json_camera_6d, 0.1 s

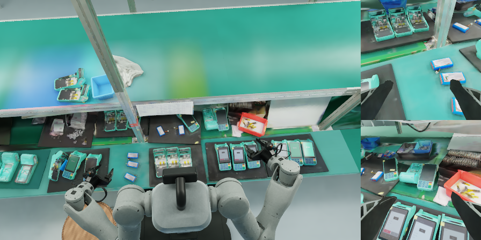R 383 123 1172, -38 -44 81, 92 -30 27, 82. L -420 269 1226, 26 -41 88, 96 24 -17, 82. Camera 1327, -2 -48 -88
{"right": {"position": [0.383, 0.123, 1.172], "rotation": [-0.123, -0.847, -0.518, 0.915, -0.298, 0.271], "gripper": 0.082}, "left": {"position": [-0.420, 0.269, 1.226], "rotation": [0.138, -0.883, -0.448, 0.957, 0.236, -0.170], "gripper": 0.082}}

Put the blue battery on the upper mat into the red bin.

{"right": {"position": [0.364, 0.098, 1.204], "rotation": [-0.027, -0.834, -0.551, 0.908, -0.251, 0.334], "gripper": 0.082}, "left": {"position": [-0.420, 0.269, 1.226], "rotation": [0.138, -0.883, -0.448, 0.957, 0.236, -0.170], "gripper": 0.082}}
